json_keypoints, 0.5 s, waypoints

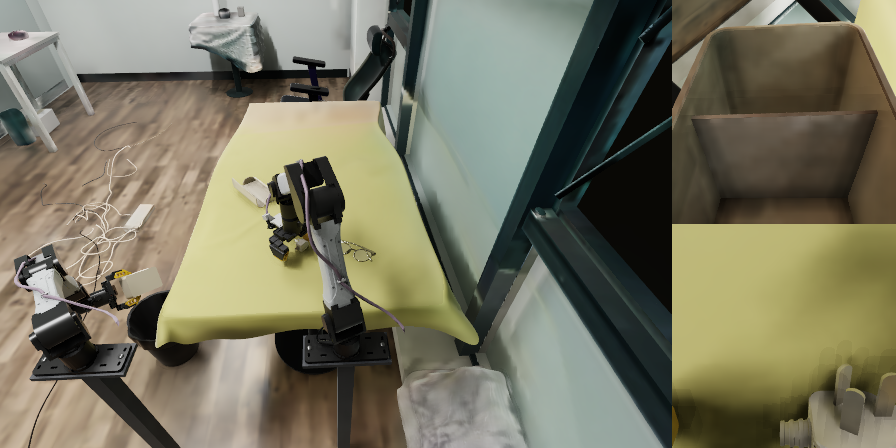R 343 -174 20, -1 -1 -100, 74 -67 0, 93. L 429 451 -236, 64 -75 -19, 60 33 73, 86. Camera -443 -264 815, 75 -4 -66, -5 -100 0
{"right": {"points": [344.8, -172.5, 140.3, 301.6, -135.9, 20.4, 384.9, -211.8, 20.2]}, "left": {"points": [352.3, 540.9, -213.2, 460.5, 468.6, -198.1, 396.8, 434.1, -274.8]}}

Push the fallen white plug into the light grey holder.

{"right": {"points": [298.5, -131.1, 136.1, 255.1, -92.7, 16.6, 337.8, -171.1, 15.7]}, "left": {"points": [349.3, 531.2, -98.6, 417.4, 424.8, -93.1, 432.6, 461.0, -162.8]}}
